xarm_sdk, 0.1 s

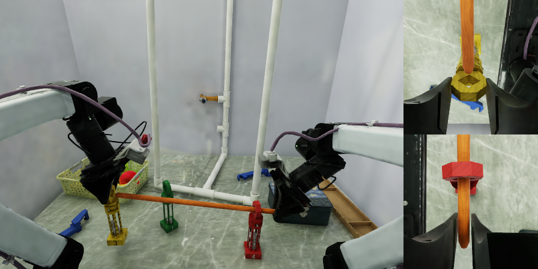R 147 -188 134, -1 72 -69, 100 2 1, 12. L 136 233 193, 1 -37 -93, -100 -2 0, 38. Camera -321 -11 520, 94 3 -35, 3 -100 0
right.set_servo_cartesian([147.4, -187.8, 134.3, 179.3, -46.3, 91.9])
right.set_gripper_position(117)
left.set_servo_cartesian([136.3, 232.7, 193.2, -180.0, -21.6, -88.7])
left.set_gripper_position(362)

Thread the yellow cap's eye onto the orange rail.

right.set_servo_cartesian([147.4, -188.1, 134.1, 179.3, -46.2, 91.8])
right.set_gripper_position(0)
left.set_servo_cartesian([136.1, 232.7, 192.8, -180.0, -21.6, -88.6])
left.set_gripper_position(0)
